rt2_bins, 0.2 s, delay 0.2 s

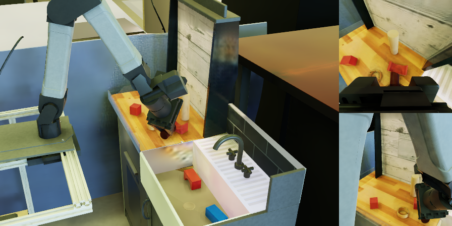R 334 -24 111, 51 48 -72, 66 -75 -3, 25. Camera -40 -1031 761, 31 82 -48, 93 -36 0

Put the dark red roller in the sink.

0 126 121 135 128 130 123 255
